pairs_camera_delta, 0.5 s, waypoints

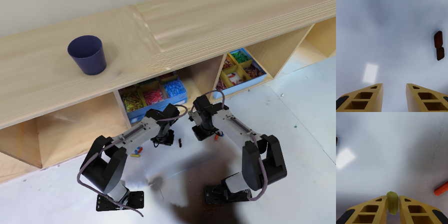R 158 109 906, -4 45 89, 87 -42 25, 10. L -17 134 897, 9 42 90, 98 12 -15, 22. Camera 913, 0 -50 -86

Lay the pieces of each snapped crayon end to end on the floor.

R: position x=-76 y=+79 z=-25 rotation rx=-4.0 ry=+5.6 rz=+15.8 grip=-10 | L: position x=-70 y=+2 z=+1 rotation rx=+4.8 ry=+6.1 rz=+12.8 grip=+1
